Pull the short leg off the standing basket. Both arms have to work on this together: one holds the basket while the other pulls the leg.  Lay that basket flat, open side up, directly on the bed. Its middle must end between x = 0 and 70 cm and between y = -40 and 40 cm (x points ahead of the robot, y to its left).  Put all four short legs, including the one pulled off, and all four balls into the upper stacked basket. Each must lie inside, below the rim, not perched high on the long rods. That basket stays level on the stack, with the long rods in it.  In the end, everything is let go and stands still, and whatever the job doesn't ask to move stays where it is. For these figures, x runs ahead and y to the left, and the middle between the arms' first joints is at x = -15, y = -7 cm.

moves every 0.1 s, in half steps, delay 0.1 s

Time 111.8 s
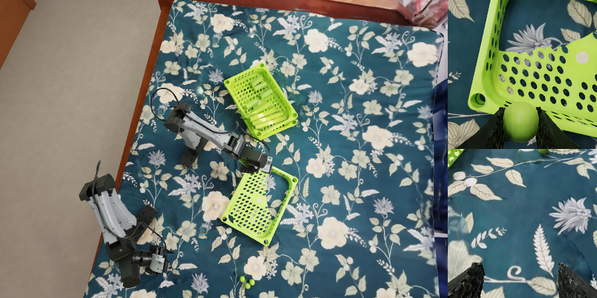C573 R445780213575565486482500402055 L538772309544588485469499405024

L479494591499488510500
L480492588498488508500
L482488587497488506500
L484482584496488505500
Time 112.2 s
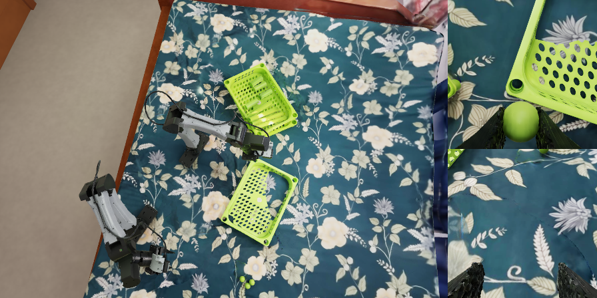C573 R445780213575565486482500402055 L538772325541591491479499402024

L488478582498488504500
L491472580497490502500
L496468579496490500500
L497472581497488502500
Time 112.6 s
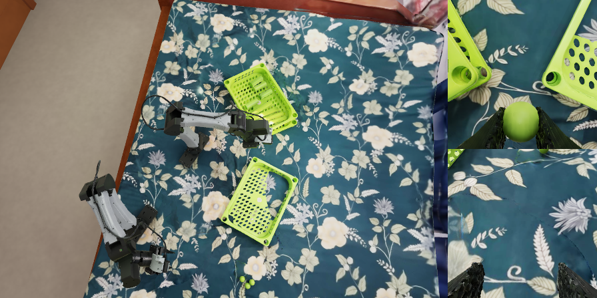C573 R445780213575565486482500402055 L538771340539592495490499400024

L497480578496488505500
L496484576497488506500
L496486576496488505500
L496486576496488505500
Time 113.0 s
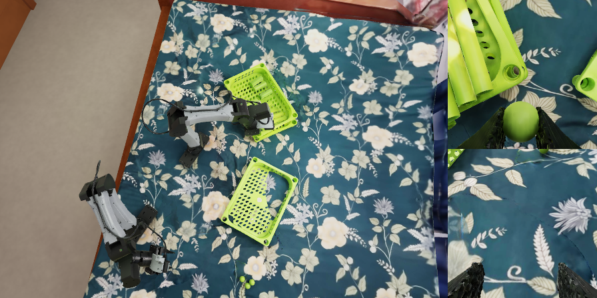C573 R445780213575565486482500402055 L540768354537593500501499400024

L496486576496488505500
L496488576495488503500
L496492576495488503500
L495496577495486503500
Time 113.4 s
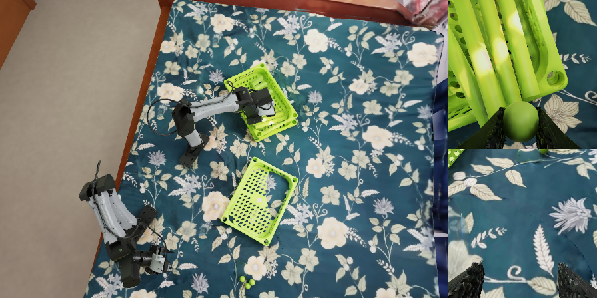C573 R445780213575565486482500402055 L541768369534594503511500401024

L495502575495486503500
L495506575495486503500
L492510574495486503500
L494512576495486503500
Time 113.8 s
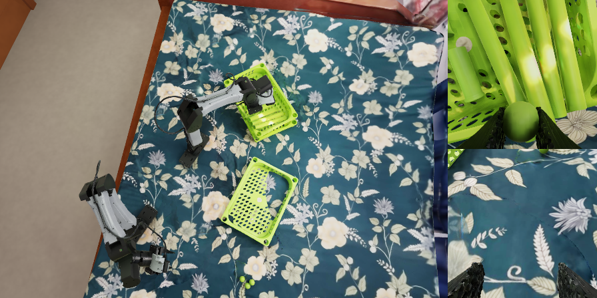C573 R445780213575565486482500402055 L541770383531595506521499402024

L494514576496486500500
L495516575496486500500
L498520575497484499500
L502522578498484497500
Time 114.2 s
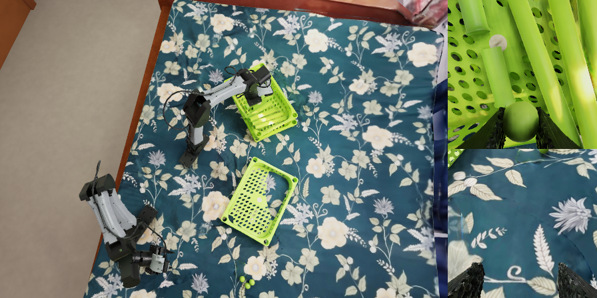C573 R445780213575565486482500402055 L540775395526596507531499405024

L503524580498484497500
L502526582500484496500
L503530580502486496500
L502534575502486496500
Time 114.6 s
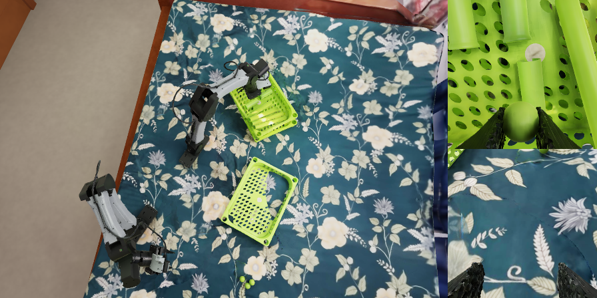C573 R445780213575565486482500402055 L539781407523597507540498408024

L504534562502490496500
L504534554504492495500
L503528537504494495500
L503524528504496495500
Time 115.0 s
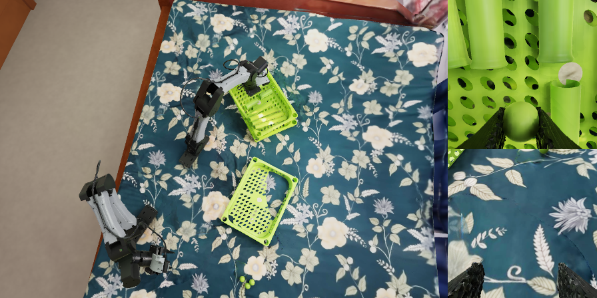C573 R445780213575565486482500402055 L540789415521597508544497410024

L499528519502496496500
L495536515
L489532509500498500517
L487524505500498500517
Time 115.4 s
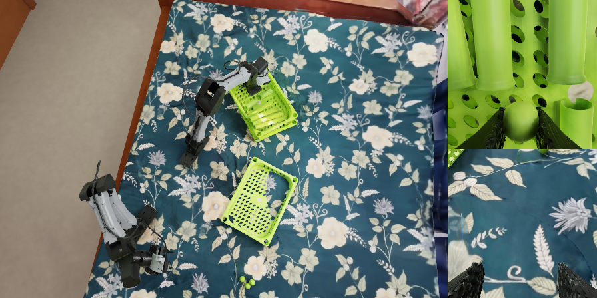C573 R445780213575565486482500402055 L542792418524597510545498411027

L487514505500498500511
L486510504
L486510504
L485510502
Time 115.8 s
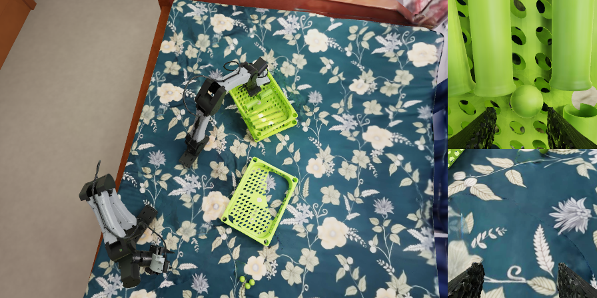C573 R445780213575565486482500402055 L542793418524597510545498411040

L482488501
L481464499
L481432499
L481402499
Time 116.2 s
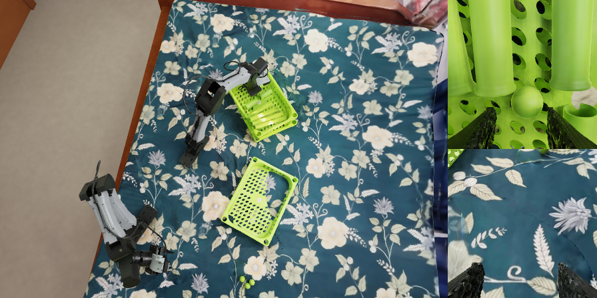C573 R445780213575565486482500402055 L542792418524597510545498411040

L478388499
L472388491
L466406485495498503512
L465422484493498504512
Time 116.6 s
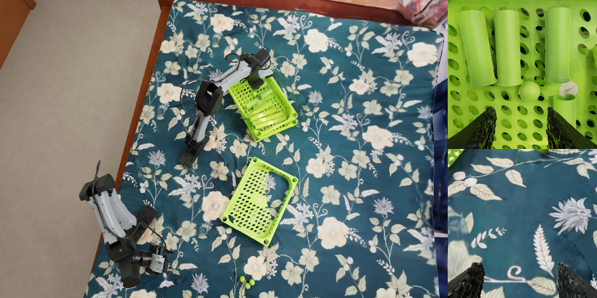C573 R445780213575565486482500402055 L544777420526596513545500411043

L467452483493498504506
L470470485493498504500
L474486487493498504500
L479484492
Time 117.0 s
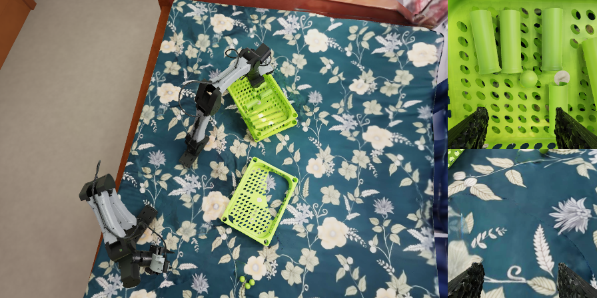C573 R445780213575565486482500402055 L542771419524596511545499411052

L484484496
L485484497
L485486497
L485486497
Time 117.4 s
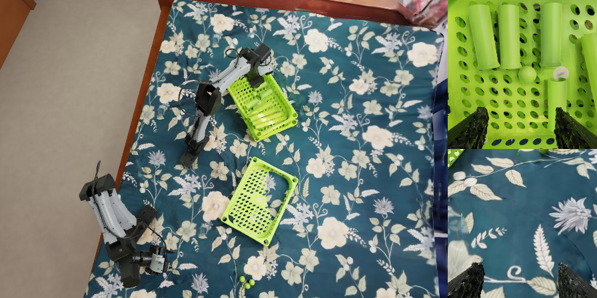C573 R445780213575565486482500402055 L541771418524597511545499411052

L485486497
L486486499
L486486499
L486486499
L486486499
L486486499
L487488498
L491486496
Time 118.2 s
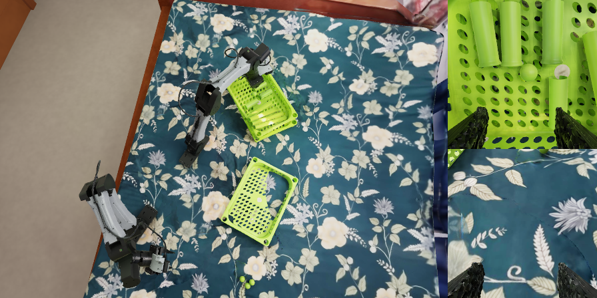C573 R445780213575565486482500402055 L541771419523597510546498411052

L491486496
L491486496
L492486498
L492486498
L492486498
L492488498
L492488498
L494488497
L495488496
L495488496
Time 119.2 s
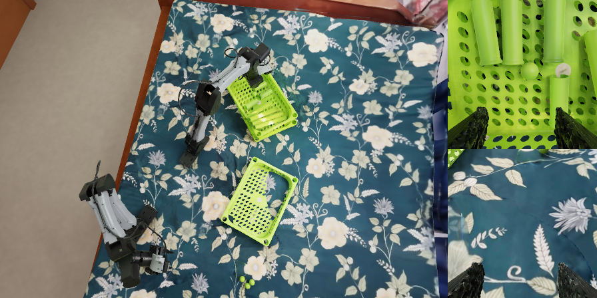C573 R445780213575565486482500402055 L540771419523597510546498411052

L500488493
L514490485501506497500
L535496473502510496500
L562500456506516494500
L592508432508524493500
L615514416508528490500
L629524401508528490500
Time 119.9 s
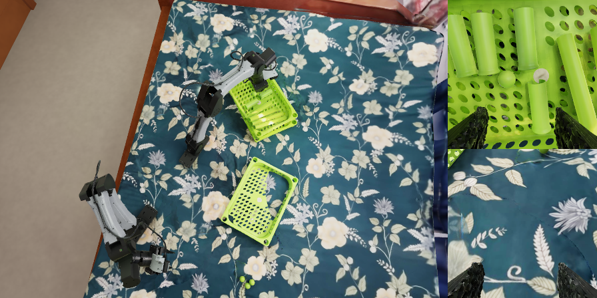C573 R445780213575565486482500402055 L549770411525596509537499407052

L637536382510530489500
L645546359510532489500
L647550335511534487500
L640554308508536486500
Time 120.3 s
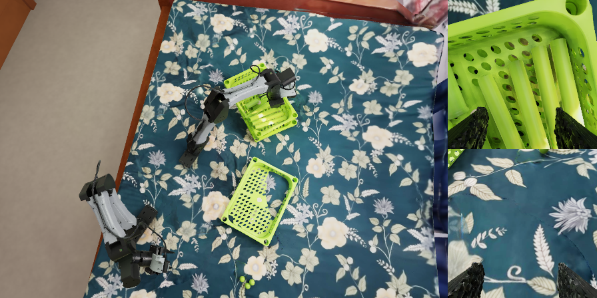C573 R445780213575565486482500402055 L570773388532595505515500401052

L628556283507536484500
L611558258506538483500
L589556234504538479500
L563556217503540477500
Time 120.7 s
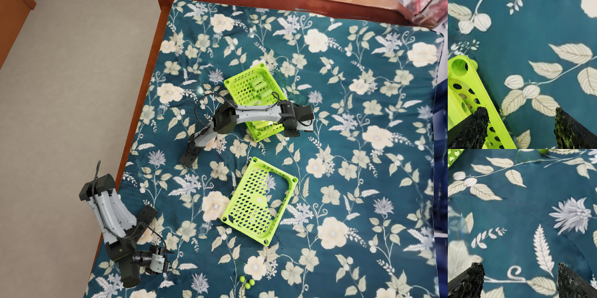C573 R445780213575565486482500402055 L588778348539592497487503401052

L534558204498540478500
L520548305499522482500
L500546303496522481500
L477546284494524482500
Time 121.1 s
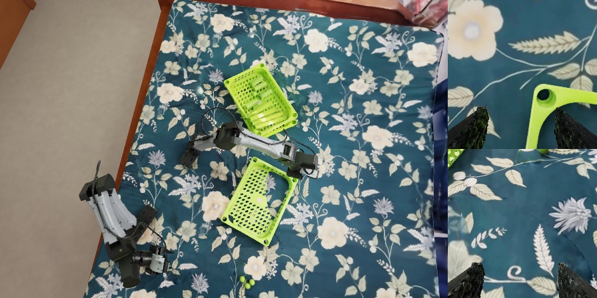C573 R445780213575565486482500402055 L590784302544588484461504408052

L445552233492532479500
L449548287494526485500
L424544287489526485500
L410540300486524485500
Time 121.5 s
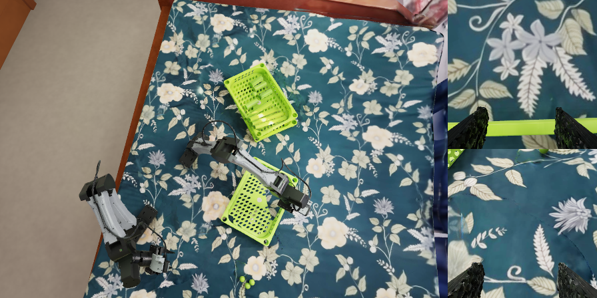C573 R445780213575565486482500402055 L579789263545585472442504419052

L381544282485526483500
L339552263485534486500
L379544334488522491500
L385540364486518492500
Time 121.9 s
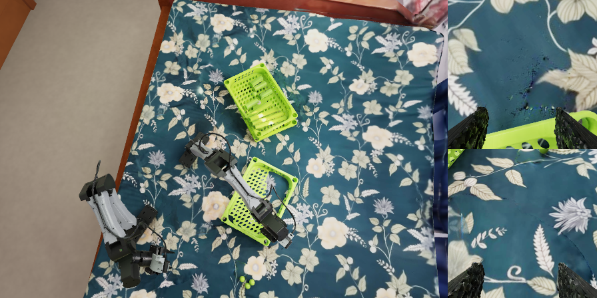C573 R445780213575565486482500402055 L556793229542580457426503433052

L390534384485512490500
L369538375483516491500
L339544372484522493500
L341542387485522495500
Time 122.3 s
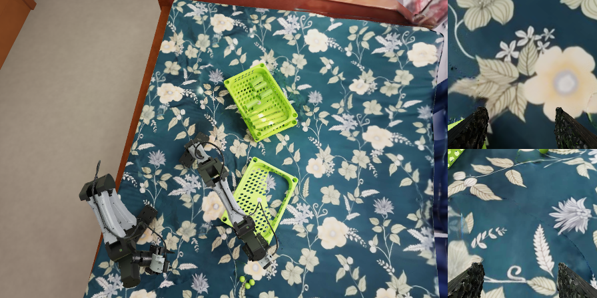C573 R445780213575565486482500402055 L536795210538576447418501443052

L378536419486512496500
L422528446488504495500
L466524469491496496500
L492524486494494497500
